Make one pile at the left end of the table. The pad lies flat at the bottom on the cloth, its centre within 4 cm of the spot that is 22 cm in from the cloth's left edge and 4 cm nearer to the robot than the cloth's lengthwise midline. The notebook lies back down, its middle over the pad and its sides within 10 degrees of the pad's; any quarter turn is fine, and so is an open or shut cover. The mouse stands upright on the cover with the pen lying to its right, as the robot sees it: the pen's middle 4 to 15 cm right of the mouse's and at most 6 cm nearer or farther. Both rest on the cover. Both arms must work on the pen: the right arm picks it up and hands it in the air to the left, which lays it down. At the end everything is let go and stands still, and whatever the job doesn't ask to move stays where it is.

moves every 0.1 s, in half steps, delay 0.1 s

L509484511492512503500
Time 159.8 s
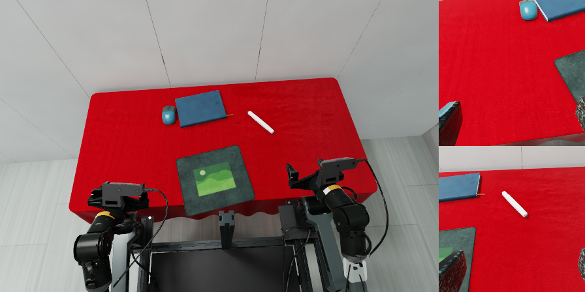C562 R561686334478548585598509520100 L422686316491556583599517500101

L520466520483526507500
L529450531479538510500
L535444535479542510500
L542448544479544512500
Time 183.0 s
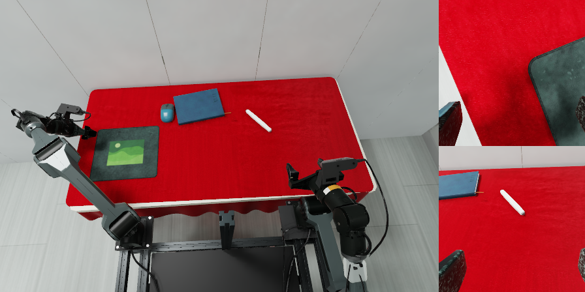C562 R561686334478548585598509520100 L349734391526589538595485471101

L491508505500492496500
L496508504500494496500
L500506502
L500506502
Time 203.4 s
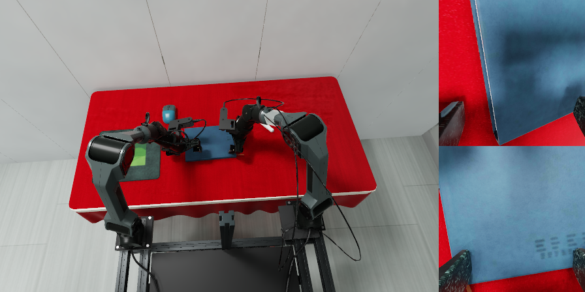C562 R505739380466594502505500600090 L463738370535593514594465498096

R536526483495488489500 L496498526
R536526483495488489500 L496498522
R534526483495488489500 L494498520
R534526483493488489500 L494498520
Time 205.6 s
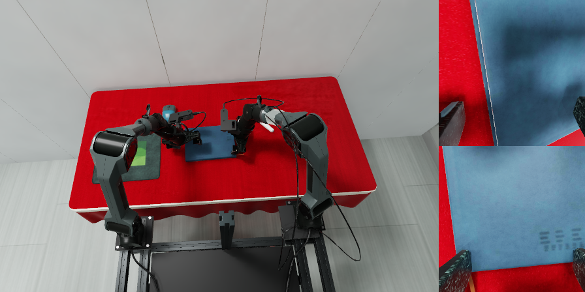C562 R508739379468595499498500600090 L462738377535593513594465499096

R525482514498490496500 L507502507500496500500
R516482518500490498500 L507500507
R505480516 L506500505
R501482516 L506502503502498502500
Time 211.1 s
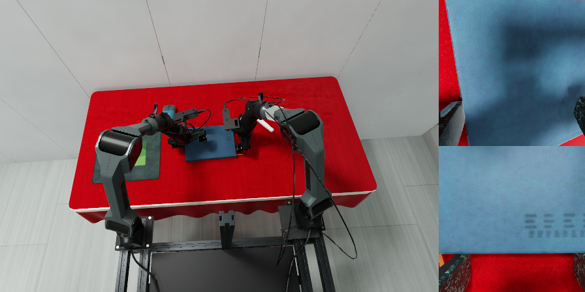C562 R511743384471596495490502599090 L467739379534593514593465505097

R441446509509502515500 L553444515511510491500
R441434509509502515500 L553434515511508491500
R441420507509502515500 L553418513511508489500
R442410503509500515500 L554410507509508489500
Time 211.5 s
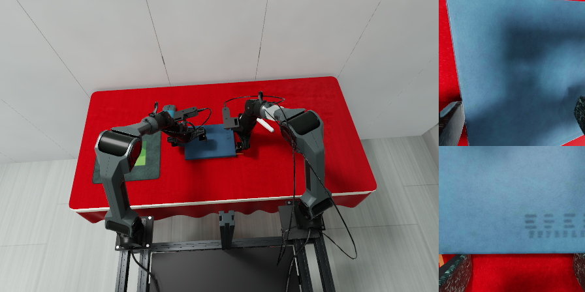C562 R511742385471596496491502600090 L467737380533593515594466505097

R442422501507500515500 L554424505509508489500
R442438501507500515500 L554440505507508489500
R442450499507500515500 L554452505507508489500
R442454499507500517500 L554456505507510489500
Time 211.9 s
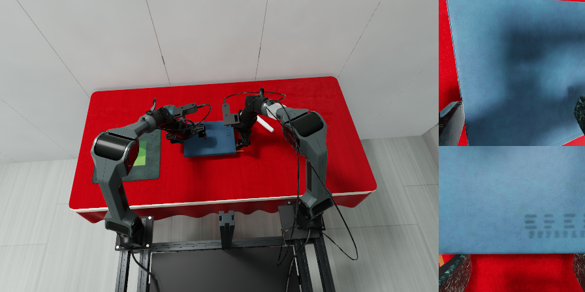C562 R511737385472596496491502600090 L467732381533593516594466505097

R440454500508500517500 L552458505507508489500
R440456500508500517500 L552458505507508489500
R442456501508500517500 L552458505507508489500
R442456501508500517500 L552458505507508489500
R428448499508500517500 L538454501507510491500
R416442496508500517500 L524452498507510491500
R392430492508500519500 L503448494505510490500
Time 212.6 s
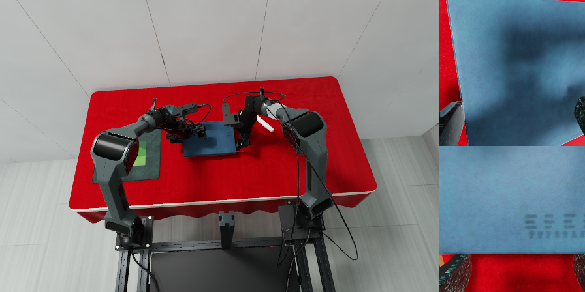C562 R511736385471596496491502600090 L467731381533593516594465505097

R375424488510502519500 L485446487505510490500
R359428483510502521500 L472456479503512490500
R353436479508502521500 L468466475501512490500
R359444479508502521500 L474474474499514490500
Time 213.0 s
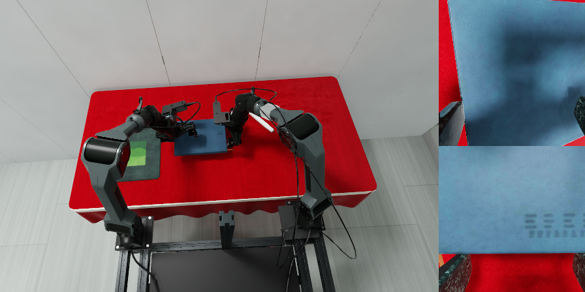C562 R500732384470595498492500600090 L456727380533593517594466504097

R359448479506502521500 L476478472497514488500
R357448479508502523500 L475478470497514488500
R357446479508502525500 L477480468495514488500
R355444479510502527500 L477480466495514486500
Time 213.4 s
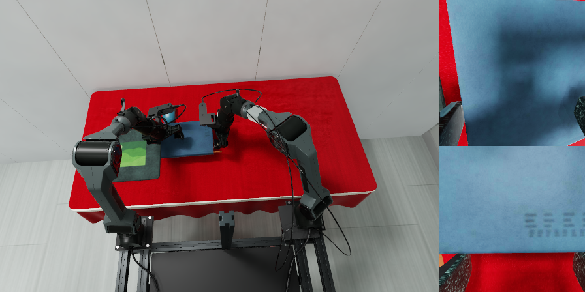C562 R487731381470595497492500600090 L443728377533593516594466504097

R353442479509502529500 L475482466495514486500
R354440477509502529500 L479482464493514485500
R352438476509504535500 L477484462493516483500
R350436474506504539500 L476484460492516483500
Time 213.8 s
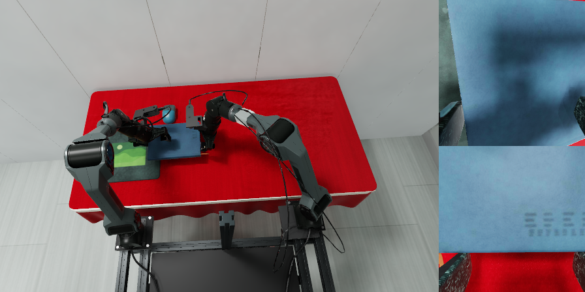C562 R474731379467594498492500600090 L430728375533593516594466504097

R358436475506504541500 L484486458492516483500
R354434475506504545500 L482488460490516481500
R350432474506504547500 L478488460490518481500
R371432480508506543500 L501488466490518481500
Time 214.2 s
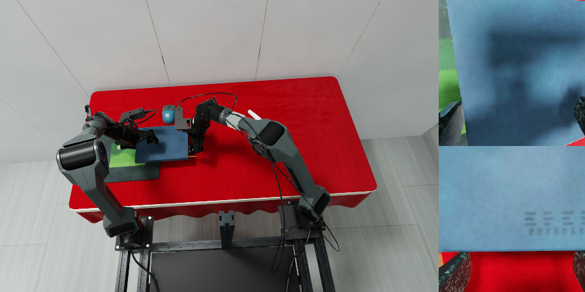C562 R462731376461592496492501600090 L418728372534593515594465503097

R383430483508506541500 L511486469490516481500
R375426483508506543500 L505486468490516481500
R357422479508506547500 L487488467490516481500
R373422480508506543500 L505486468490516481500
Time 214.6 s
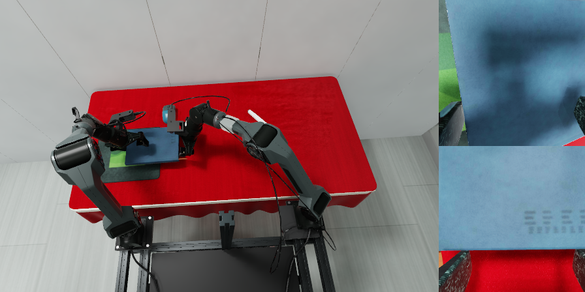C562 R452732373454589496492500600090 L408728370534593514594465503097

R385420481506506541500 L515488469490516481500
R379424479506506543500 L509494469490516479500
R362426475506506547500 L493502465490516479500
R378424477506508545500 L509500467488516479500
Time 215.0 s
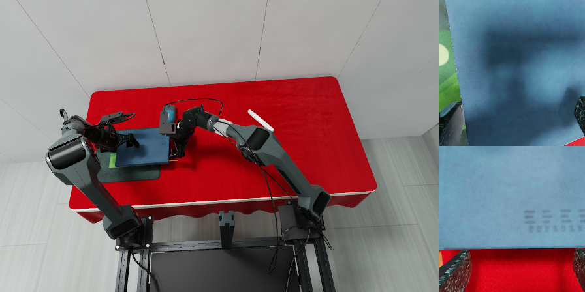C562 R443733372448585496493500600090 L399729368533593515594466503097

R394420478506508541500 L525498470488516479500
R391418480506508541500 L525500470488516479500
R379418479506506545500 L511502469488516477500
R380416477506506545500 L513504467488516477500
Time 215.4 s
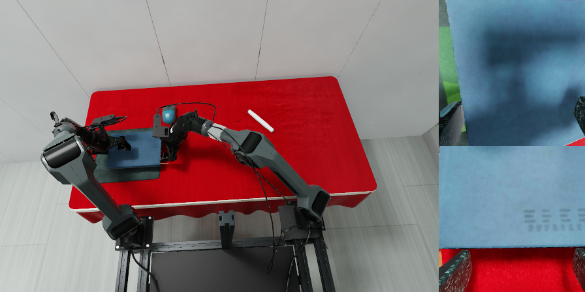C562 R434735370442582496493500600090 L390731367531594514595468502097

R390414476504506545500 L521502468488516477500
R411420482504508539500 L545510472488516475500
R425428487507508535500 L559518475488516475500
R433432490507506533500 L568524476488516473500
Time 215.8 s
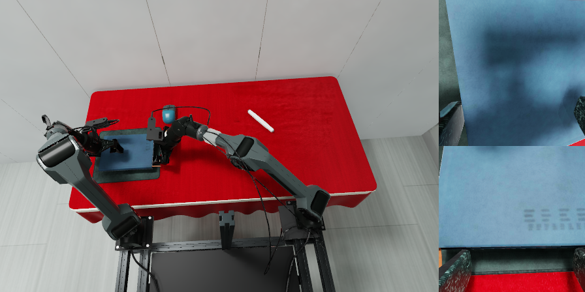C562 R427738368438578496494501600090 L383733365530594514595469502097

R434432492509506533500 L572526477488514473500
R440440493507506529500 L573522475486514473500
R447448491506506525500 L573518475486512473500
R461464490504504518500 L558510481490510479500
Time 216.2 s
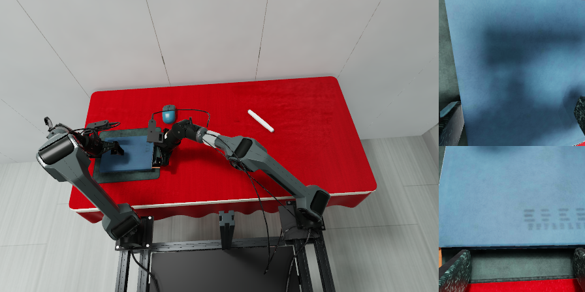C562 R425742368437577496495501600090 L382738365530595513595470501097

R474476494503502512500 L541506488493508485500
R484488497501502506500 L525500494497506492500
R494500497500502502500 L512498497500504496500
R504500498498502502500 L500494500500504498500
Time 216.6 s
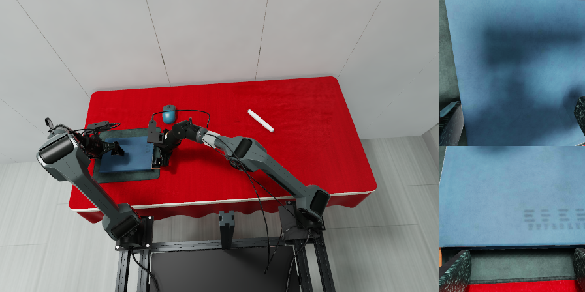C562 R425742368436577496495501600090 L382739365530595513595470501097

R514500499498502500500 L488492501502504498500
R522490500 L480482500
R526480500 L476472500
R522466500 L480460500499500508500
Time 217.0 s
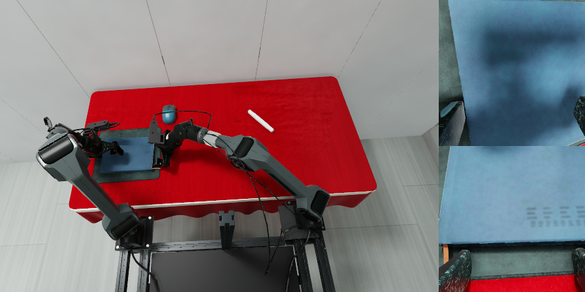C562 R427742367436577496495502600090 L381738366530594514595469500097

R514450505 L486450499498498518500
R507430509 L492442497497498528500
R503416510 L498440498497498530500
R503432512 L500462496498500522500
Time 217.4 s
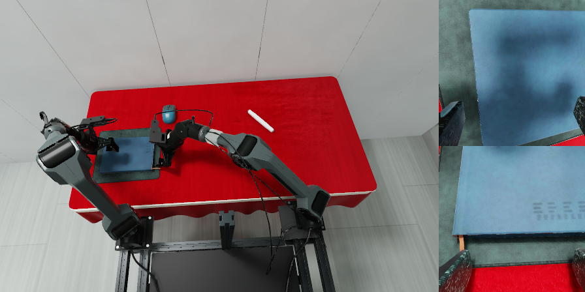C562 R429738365437577494495504600090 L379730366521597514598478501097

R501450514 L497482494497500512500
R503468514 L495496493497500506500
R503476512 L495500493
R503476512 L496500496
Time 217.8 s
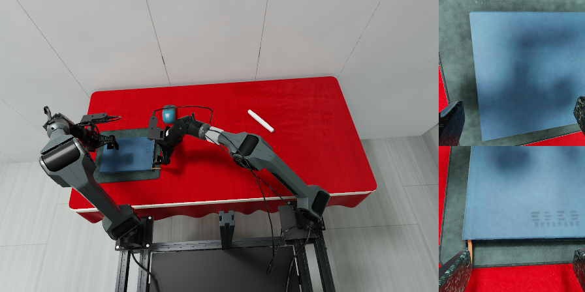C562 R429734366437577494495504600090 L379726366515598514599484502097

R503476512 L496498496
R501480512 L496498498
R501486508 L496498498
R500492504
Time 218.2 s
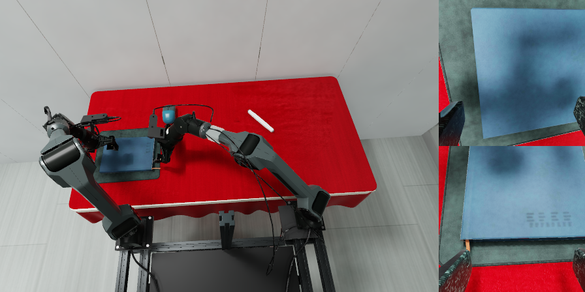C562 R429731367436577495495503600090 L379726366515598513599485502097

R498496500
hold
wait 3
R529502509498506496500 L511500511
R559502517497512490500 L524500522
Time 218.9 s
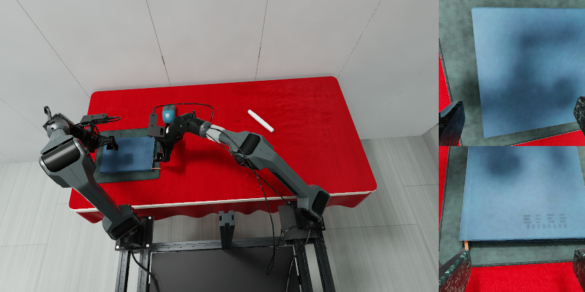C562 R429730367436577495495502600090 L379726366514598513599485502097

R560504522497512490500 L524500522502500502500
R568504530497516490493 L529498531
R573504533495518488493 L533498535504498504500
R583506532495520486500 L541498540
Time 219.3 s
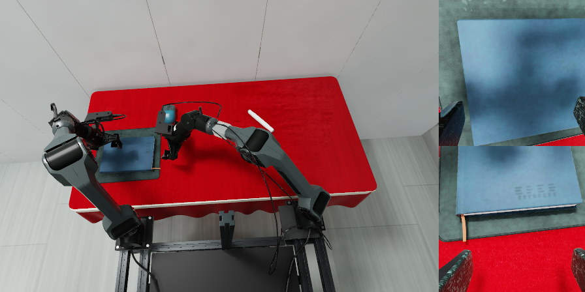C562 R439730370441581497502505600086 L383726369514598513599486501097

R558504525497514490500 L528498529
R560506524497514490500 L528498529
R568506524497514490500 L531496535504500502500
R584508526495518486500 L534496543504498504500
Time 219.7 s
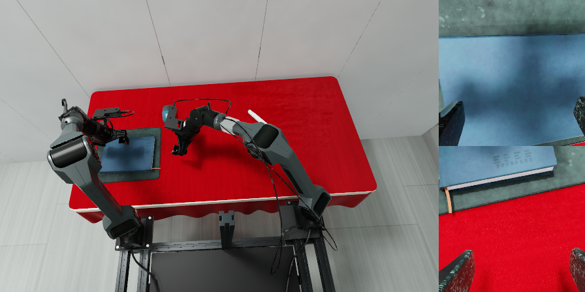C562 R450730374446584500510507599084 L389727373513598513599487502097

R562506522497514490500 L525498534
R562506522495514489492 L525498536
R570508523495514488492 L529500539504498504500
R584508524493516485500 L534502543
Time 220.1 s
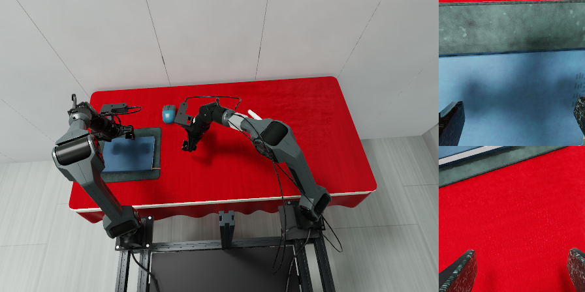C562 R460729378451587503519508598078 L394726378511598515599489502097

R565508516493512487500 L527502533
R567508516493512487495 L527502535
R573510517493514485495 L531502537502500502500
R587510520492516483500 L536502543504498504500
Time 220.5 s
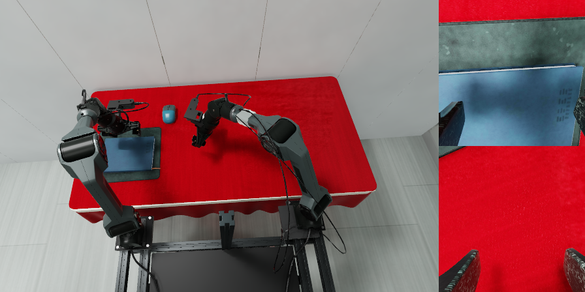C562 R471729382457590504527509596073 L400726383509598516600490502097

R567510514493512487500 L527502533
R567510514493512487500 L527502535
R573510515493514487500 L531502539
R587510518492516483500 L536502543502498504500
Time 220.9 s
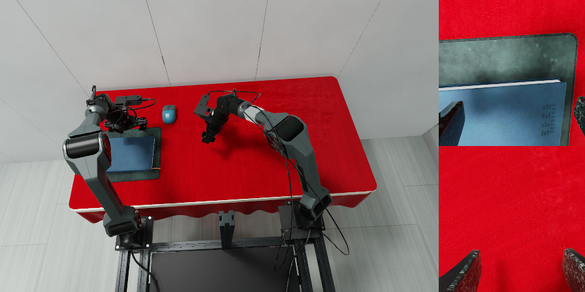C562 R482729385463593504535509593072 L405726388507598517600492502097

R567510514493512487500 L529502533
R567510514493512487492 L529502531502500502495
R573510513493514485492 L533504535502500502495
R587508516492516483500 L536502541
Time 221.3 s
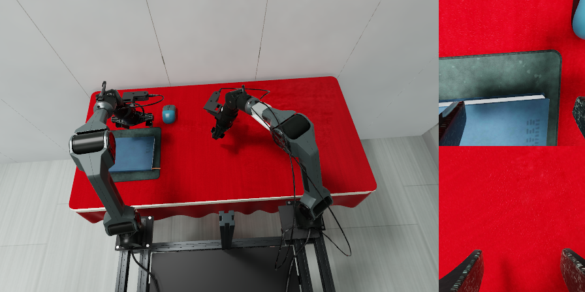C562 R493729389470595505542509590066 L411726393506598518600494502094

R567508512493512487500 L529502533
R567508512493512487500 L529502531502498502500
R573510513493514487500 L533504531
R585510514491516485500 L539504538500498504500
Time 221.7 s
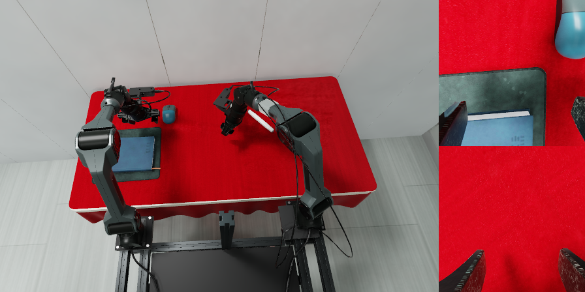C562 R504729393476597505550508586064 L416726399504598520600495503092

R567510510493512487500 L530504527
R567510510491512487492 L532502527
R573508513491512485492 L533502529500500502500
R585508516492516483500 L539502538
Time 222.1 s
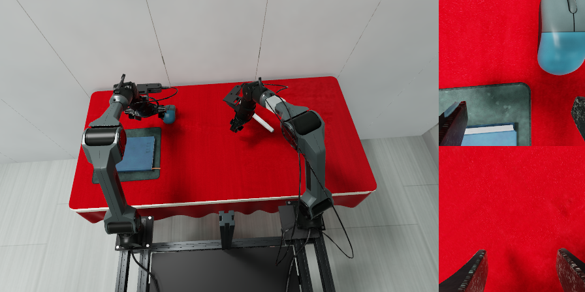C562 R515729396482598504557507582059 L421726404503598520600497503092

R565506514493512487500 L530504527
R565506516493512487500 L532504525500500502500
R565508518493512487500 L532504527
R571510519493514487500 L531502531500498504500
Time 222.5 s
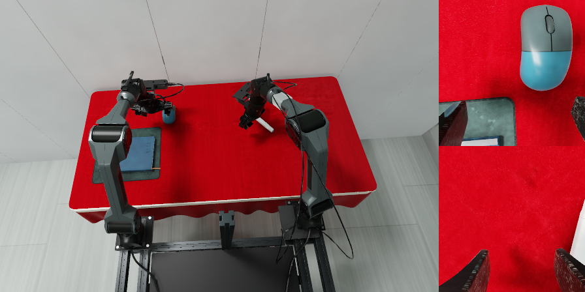C562 R526728399489599502563505577057 L427726409502598521600497503092

R565514514493512487500 L528502527
R553514509493510489493 L522504520
R544512506493508491493 L517504514
R536512505493508493500 L513504511500500502500
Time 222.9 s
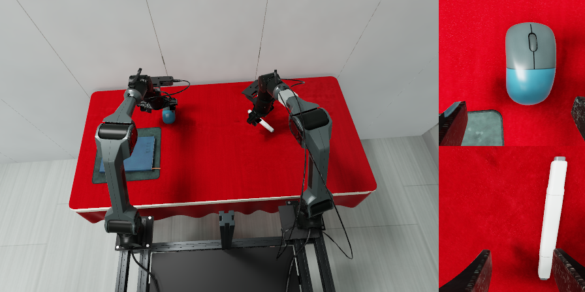C562 R535729402495600501568503573052 L431726413500598522600499503092

R532512505493506493500 L511502509
R528512503495504493500 L509502509
R524512500495504493500 L509502511
R522512500494504495500 L507502509
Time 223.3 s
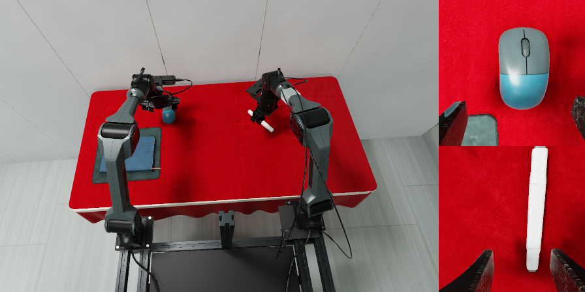C562 R540729404498600500571502571050 L433727415500597522600499503092

R522512502494504495500 L507502507
R522512502494504495500 L507502507
R516512499496502496500 L506502505
R510512497 L504502502
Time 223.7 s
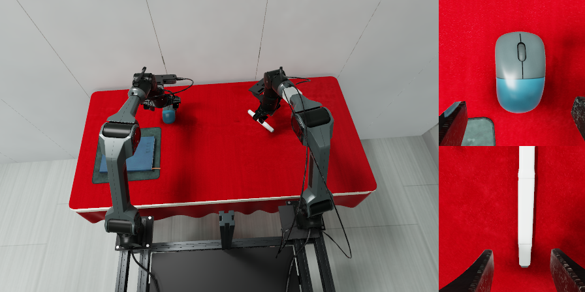C562 R542729405499600499572501569050 L434726416500597522600499503092

R505512494 L502504502
R505512494 L502504502
R505512494
R503512494
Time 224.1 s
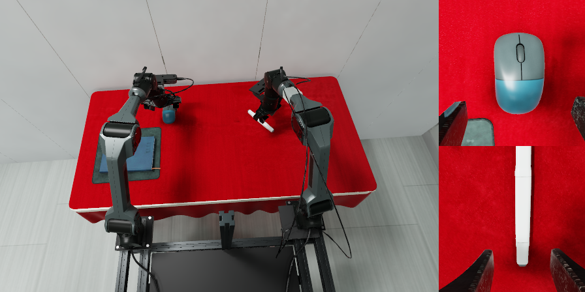C562 R543729405500600499572501569050 L434727416500598522600499503092

R502510496
R502508496
R502504496
hold
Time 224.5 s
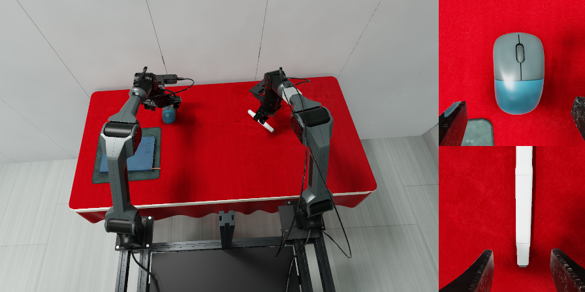C562 R543730404500600498572501569050 L434727416500598522600500503092

hold
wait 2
R497518506 L502518504
R497534512 L503536508
R497552510 L505554512
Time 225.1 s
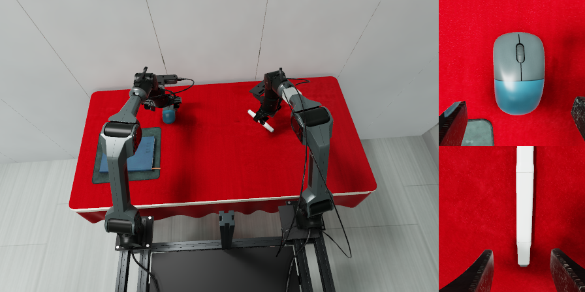C562 R543731404501600497572502569050 L434728416500598521600500503092

R497560510 L506562519
R499554506 L504560518
R499548506 L505556516
R499532506 L503536512
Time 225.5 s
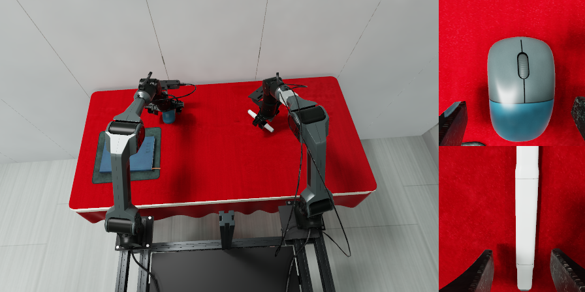C562 R543740404501600496572502569050 L435738417499598520600500503092

R497520506 L503522510
R498510504502502500460 L501508508504498500460
R498504504500502500460 L501502506504498500460
R498502502500500500474 L500502504504498500472
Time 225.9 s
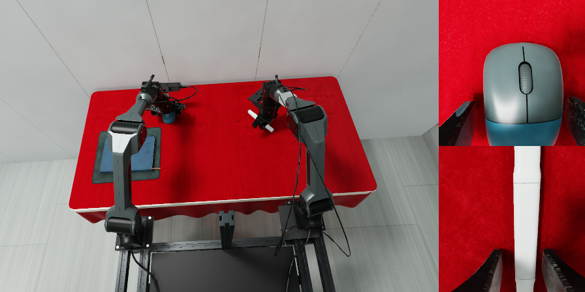C562 R543743405501600496573502569026 L435742418499598520600500504068

R498502502500500500493 L500502504502500500491
R498502504502500502493 L500502504502500500494
R498502504502500502494 L500502502502500500494
L500500502502500500494
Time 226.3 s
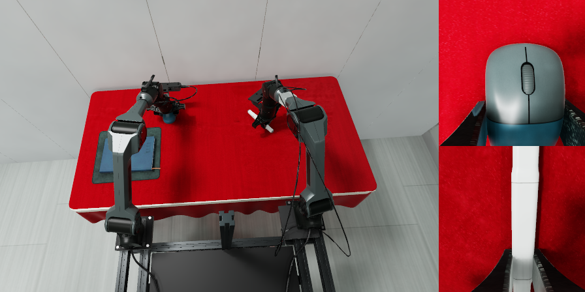C562 R543744405501600496573502569016 L435742418499598521600500504057

R498478502 L500478502502500500504
R498454502 L500456502
R500434502 L500436500
R498418504 L500416500
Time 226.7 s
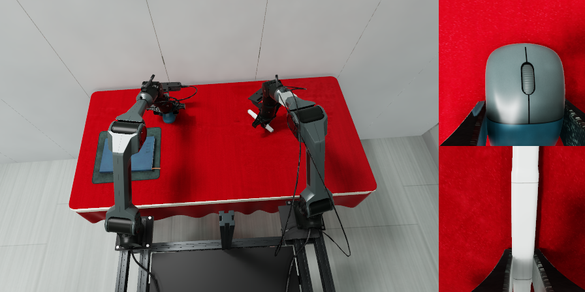C562 R543742405501600496573502569016 L435741418499598521600500504057

R498434504 L500430504
R498458502 L500452502
R498478500 L500474500
R498484498 L498484498
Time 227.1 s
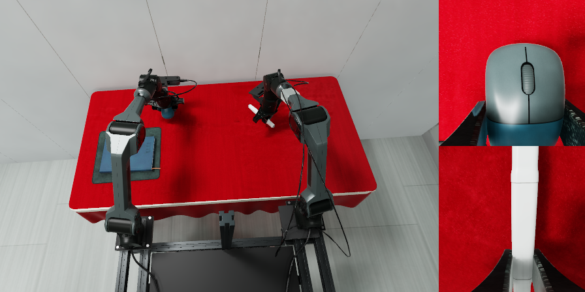C562 R543735406501600497573501568016 L435733419499598522600500504057

R498484500 L498484500
R498486500 L498484500
R498490502 L500484500
R498494502 L500486502
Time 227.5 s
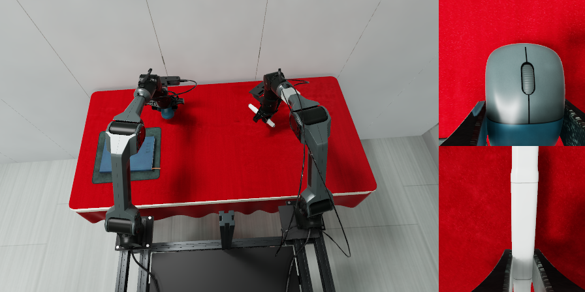C562 R543733405501600497573501568016 L435732419499598521600500504057

L500492502
hold
hold
hold
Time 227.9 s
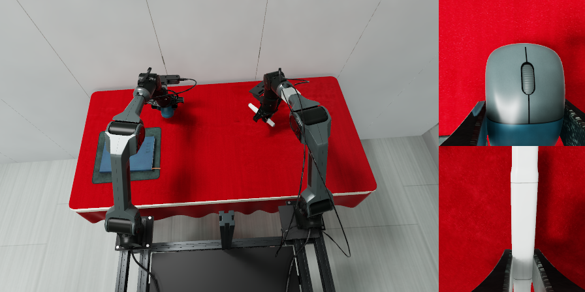C562 R543733406501600497573501568016 L436731419499598522600500504057

R479498490498502504490 L480502478
R460496480495506508490 L460502456
R456496478493506509504 L456504456
R446496473493508511500 L444506453
R439498468491510513490 L440506448
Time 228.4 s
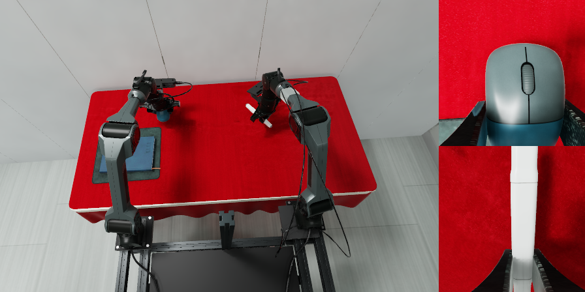C562 R539732404497600495574505567016 L431730413498598521600501504057

R433498466491510513490 L439508440500502498500
R447500469491508509504 L454508456
R447500467491508509500 L454508454
R443500465491510511490 L453506447
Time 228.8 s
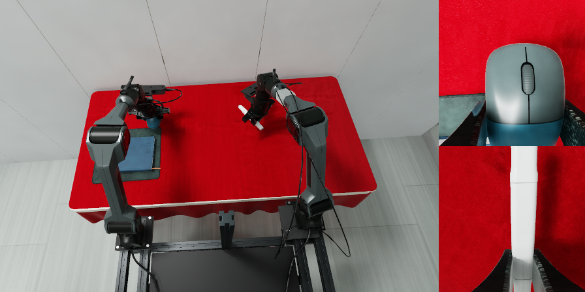C562 R530731400490599493576513563016 L421730404498598521600501503057

R437500462489512513490 L443508439502502498500
R449502467491508509504 L456508454
R447502467491508509500 L454508454
R445502467491510511490 L451508447
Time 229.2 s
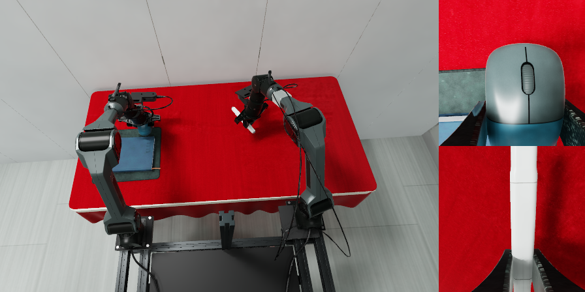C562 R521730396483598489578520559016 L413730395498598521600501502057

R435502464491510513490 L443508439
R448502471493508511504 L456508452
R447502469493508511500 L456508452
R442502471493510511490 L453508445500502498500
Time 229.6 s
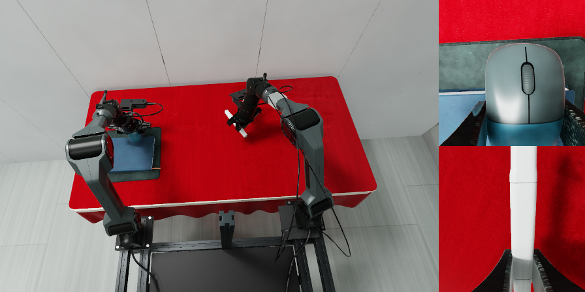C562 R513729391477596485579528555016 L405729387498598522600501502057

R435500468491512513490 L444510437
R446502473493510509504 L456510450
R446502471493510511500 L456510450
R443504469493510511490 L453510445
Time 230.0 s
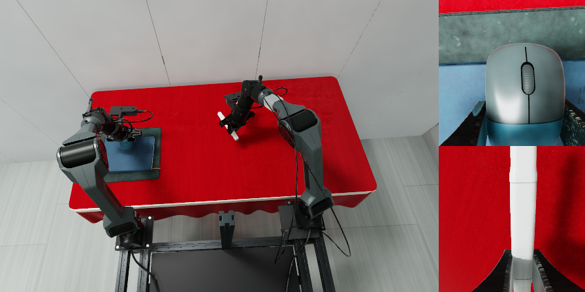C562 R504728387470594483580535550016 L397729378499598521600501501057

R433502466491512513490 L444512435
R448502473493510509504 L460510452
R442502471493510511500 L475524468502502498500
R433502466491512513490 L484536476
